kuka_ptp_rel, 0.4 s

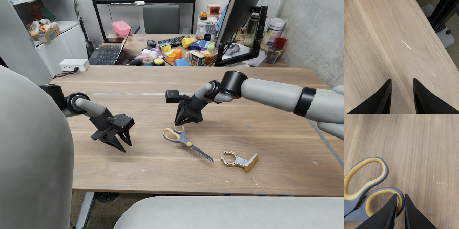R joints -48 33 -61 -99 14 30 -52, 481 42 65, -7 57 -82, 99 12 -1, 10. L joints -54 74 -71 -101 11 -24 -67, 366 211 77, -27 -47 -84, -87 49 1, 26. Torso joints 678. Base. Camera 62 60 535, 70 0 -72, 1 -100 0

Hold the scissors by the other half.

R: PTP_REL {A1 1.75, A2 -6.60, A3 0.10, A4 4.94, A5 -5.30, A6 -2.08, A7 -2.67}
R: GRIP(0.0)
L: PTP_REL {A1 2.79, A2 -6.82, A3 1.77, A4 3.65, A5 -0.70, A6 1.00, A7 -0.01}
L: GRIP(25.5)
SET_base({forward 0.1, left 0.0, turn_left 0.06})
